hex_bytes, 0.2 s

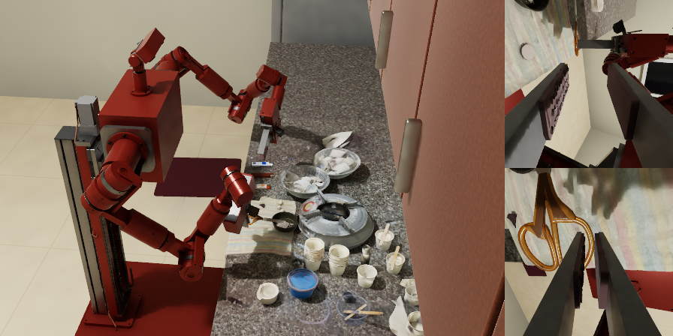R -21 1185 1430, 13 90 41, -30 43 -85, 7. L 31 1062 1633, -24 44 -87, -13 -90 -42, 30. Camera 1254, 0 56 83, 100 0 0

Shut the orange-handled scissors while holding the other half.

8188147F37EB8047B4FFF800800800800800800AE5
